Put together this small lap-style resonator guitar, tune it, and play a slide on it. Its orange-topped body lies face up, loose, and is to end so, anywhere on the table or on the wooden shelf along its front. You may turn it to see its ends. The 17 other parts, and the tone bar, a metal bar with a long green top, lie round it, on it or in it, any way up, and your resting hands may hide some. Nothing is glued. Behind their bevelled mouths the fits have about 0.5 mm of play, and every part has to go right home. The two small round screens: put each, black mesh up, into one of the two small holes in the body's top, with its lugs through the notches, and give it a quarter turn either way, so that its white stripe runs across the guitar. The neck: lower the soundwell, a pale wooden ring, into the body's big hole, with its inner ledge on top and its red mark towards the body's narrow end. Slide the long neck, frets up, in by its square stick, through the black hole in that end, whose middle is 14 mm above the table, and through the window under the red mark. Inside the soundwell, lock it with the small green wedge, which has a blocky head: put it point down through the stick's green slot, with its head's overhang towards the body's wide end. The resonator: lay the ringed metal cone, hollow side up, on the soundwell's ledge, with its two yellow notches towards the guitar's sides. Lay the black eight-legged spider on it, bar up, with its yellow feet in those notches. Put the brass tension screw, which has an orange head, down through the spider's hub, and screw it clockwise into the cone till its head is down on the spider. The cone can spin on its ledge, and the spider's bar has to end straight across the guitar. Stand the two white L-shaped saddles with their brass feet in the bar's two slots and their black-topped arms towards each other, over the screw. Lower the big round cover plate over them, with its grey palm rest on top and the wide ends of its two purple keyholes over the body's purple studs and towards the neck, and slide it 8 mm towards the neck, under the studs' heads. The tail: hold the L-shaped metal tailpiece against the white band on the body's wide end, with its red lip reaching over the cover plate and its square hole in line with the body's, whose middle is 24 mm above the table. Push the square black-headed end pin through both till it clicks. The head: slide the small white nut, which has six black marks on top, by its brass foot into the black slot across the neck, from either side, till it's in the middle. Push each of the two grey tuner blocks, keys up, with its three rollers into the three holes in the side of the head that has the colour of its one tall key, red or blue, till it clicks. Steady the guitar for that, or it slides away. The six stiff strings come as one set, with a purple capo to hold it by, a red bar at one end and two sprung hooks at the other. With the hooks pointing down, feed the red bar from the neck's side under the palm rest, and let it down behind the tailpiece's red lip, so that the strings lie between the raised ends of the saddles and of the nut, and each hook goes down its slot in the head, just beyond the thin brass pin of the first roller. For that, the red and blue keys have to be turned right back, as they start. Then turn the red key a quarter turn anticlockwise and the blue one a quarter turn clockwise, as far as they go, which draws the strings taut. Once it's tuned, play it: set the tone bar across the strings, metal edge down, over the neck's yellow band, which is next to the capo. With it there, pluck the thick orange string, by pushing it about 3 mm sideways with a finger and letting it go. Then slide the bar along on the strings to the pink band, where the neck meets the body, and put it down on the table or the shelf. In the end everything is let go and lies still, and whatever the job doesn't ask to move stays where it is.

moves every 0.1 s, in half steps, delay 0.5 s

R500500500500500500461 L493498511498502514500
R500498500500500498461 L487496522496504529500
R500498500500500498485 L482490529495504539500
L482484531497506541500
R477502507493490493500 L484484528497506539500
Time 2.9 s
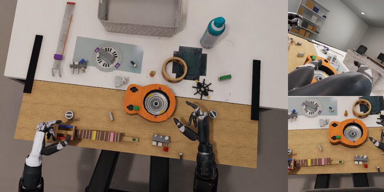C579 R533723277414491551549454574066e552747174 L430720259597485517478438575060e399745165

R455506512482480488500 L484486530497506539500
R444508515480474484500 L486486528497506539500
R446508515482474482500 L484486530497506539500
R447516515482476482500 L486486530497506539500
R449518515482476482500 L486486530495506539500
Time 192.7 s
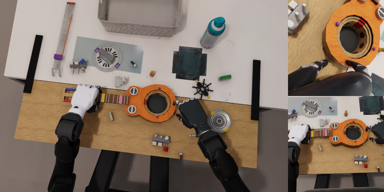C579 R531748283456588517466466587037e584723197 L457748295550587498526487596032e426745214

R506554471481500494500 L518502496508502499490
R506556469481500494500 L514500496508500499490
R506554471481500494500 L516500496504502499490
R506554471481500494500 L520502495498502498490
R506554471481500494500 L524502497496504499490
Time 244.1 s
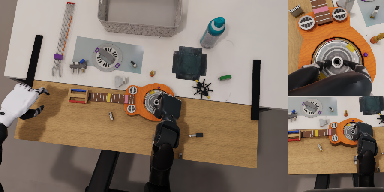C579 R512749290454586522538497592026e512738206 L414717285553585498546474585042e372721207

hold
hold
hold
R521486507508500503532
R540474513517500508532
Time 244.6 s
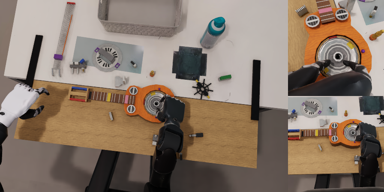C579 R514746288454586522539497592026e512738206 L414717285553585498546474585042e372721207

R569478519513506506517
R585490519503512506505
R579494520499512504500
R574494523499508506500
R576496522497506508500e538484531
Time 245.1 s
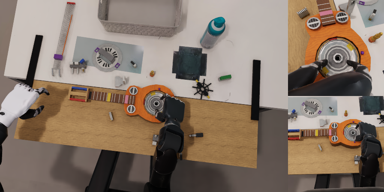C579 R515744288452584525537494593047e513738206 L414717285553585498546474585042e372721207

R578498522497508506500e536484530
R574496523499508508500
R574494525501506508500
R578496522503508508500
R580498522503508506500
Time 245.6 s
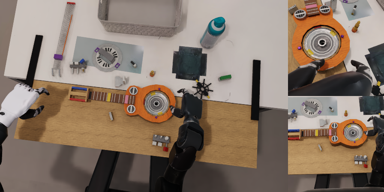C579 R531742293449580530544494590055e523737210 L414717285553585498546474585042e372721207

R580504522503508506500
R577504520503508506500
R565518516503508506500
R550528514501508506500
R538532509499506506500
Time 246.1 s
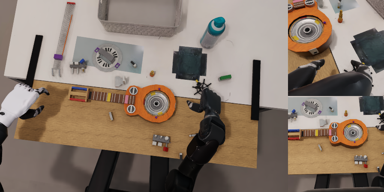C579 R548742298444576532548499587055e533734215 L414717285553585498546474585042e372721207

R527526507501504506500
R523516505
R513516504
R507518505500502502500
R501516506
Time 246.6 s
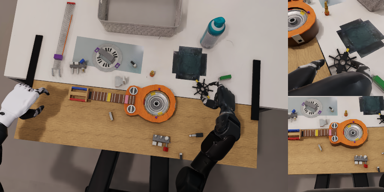C579 R561746302442573537553500585055e541732217 L414717285553585498546474585042e372721207

R501516504
R501514506500502502500
R501516504
R501512504
R500506502
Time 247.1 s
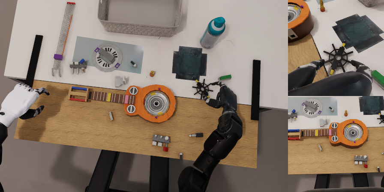C579 R565751303441571538555501584055e543732217 L414717285553585498546474585042e372721207

hold
hold
hold
R495506505
R489512509
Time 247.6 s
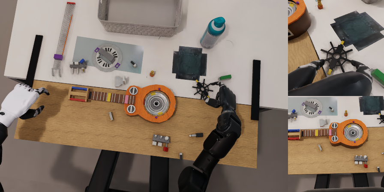C579 R565754304441571539556501583055e543732217 L414717285553585498546474585042e372721207

R485514510
R485512508
R487512506
R487512506
R486516504
R486516502
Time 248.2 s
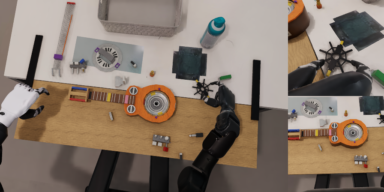C579 R564755305441570539556501583055e542732217 L414717285553585498546474585042e372721207

R486518500
R490518497
R489518495
R491518493
R491518493
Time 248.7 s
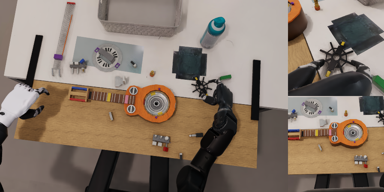C579 R563755307441570541557499582055e541731218 L414717285553585498546474585042e372721207

R491516493
R491518493
R491516493
R491516493
R491516493496498501460
R491516493496498501460
R493514495496500501465
R501510496498500498487
R502506498
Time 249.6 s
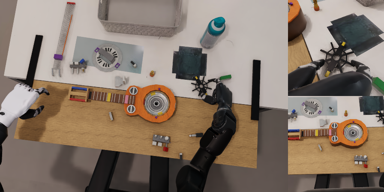C579 R562755308441569542557499582055e541731218 L414717285553585498546474585043e372721207

hold
hold
R502494498
R502486498
R500466498
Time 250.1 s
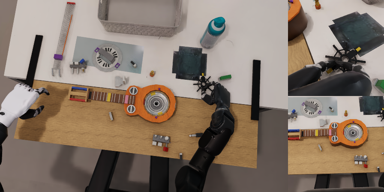C579 R561757308441570540556500583000e540732218 L414717285553585498546474585043e372721207

R502444502
R503450508
R502464512
R501480508
R501484506
R501486506
R501486506
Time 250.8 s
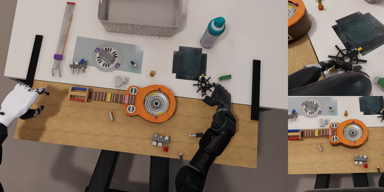C579 R561754306440571538556502583000e540731218 L414717285553585498546474585043e372721207

R501490506
R501492504
R500494502
hold
hold
hold
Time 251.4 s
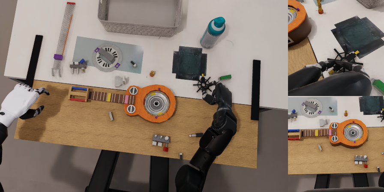C579 R561752307441571539556501583000e540731219 L414717285553585498546474585043e372721207

hold
R500500498505492489523
R501502496511482476523
R503504494514478468516
R508510487514480468500
R506508487514478468500
R506508487514478468500
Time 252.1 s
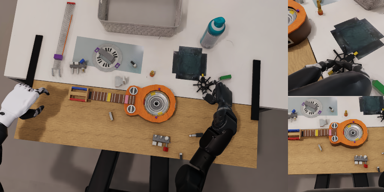C579 R560751307441571539555499584002e540731218 L414717285553585498546474585043e372721207

R509508489514478468500
R508508487514478470500e551514459
R508508487512478470500e561510456
R514512484512480466500
R514510486514480466500
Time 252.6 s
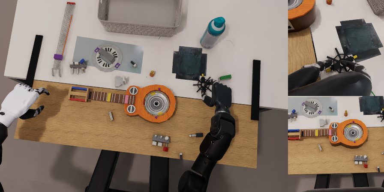C579 R560750306453580539535477591017e544735213 L414717285553585498546474585043e372721207

R508508487514478466500e558498464
R506508487512478468500e566492465
R514508486512478466500
R517508488514478466500
R511508489514478468500
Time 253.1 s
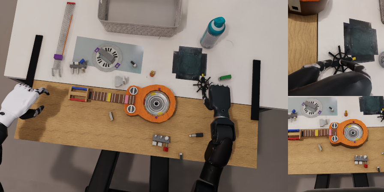C579 R560751304467585542510459591017e554737205 L414717285553585498546474585043e372721207

R506510487512478468500e560476478
R506508487512478468500e566470479
R514508486512478466500
R517504488512478466500
R509506489512478468500
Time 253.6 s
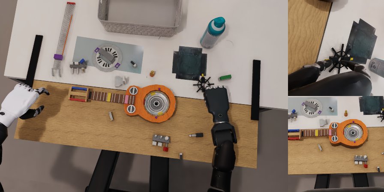C579 R561751303482585549480448583018e565735199 L414717285553585498546474585043e372721207

R505506489514478470500e548464496
R505506489512478470500e550458497
R513506490511478464500
R513498494516478466500
R507500495514478470500
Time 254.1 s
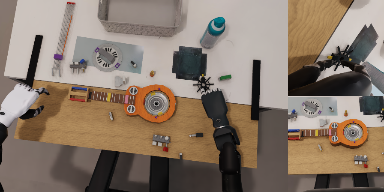C579 R561752301495582557451448570018e576730195 L414717285553585498546474585043e372721207

R507502493512478470500e527470507
R507500493514478470500e525468509
R509498495514478468500
R507500495514478468500
R505500495514478470500
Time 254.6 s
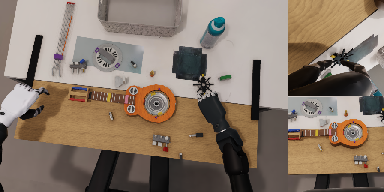C579 R561753299504574567426458552018e584724195 L414717285553585498546474585043e372721207

R505500493514478470500
R505500493514478470500
R505500495514478470500
R506506501511482474500
R505508507508486481500
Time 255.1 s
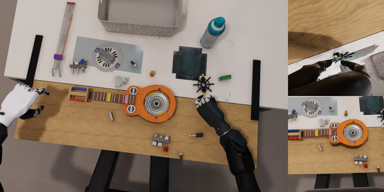C579 R562754297509563577409475532018e588719196 L414717285553585498546474585043e372721207

R503508508506490487500
R501502506503496496500
R496502503
hold
hold
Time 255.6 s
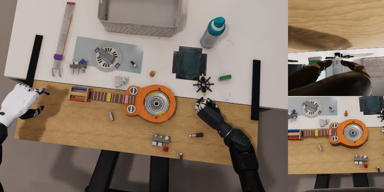C579 R563755296509552585401496513018e589716199 L414717285553585498546474585043e372721207

hold
hold
hold
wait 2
R497504508
R496508515
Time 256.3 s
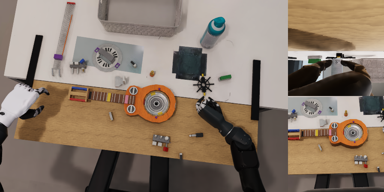C579 R564756297509550586401500511018e588715200 L414717285553585498546474585043e372721207

R492506519
R492504517502498502500
R496504515
R500506514
R500506514
R500504512
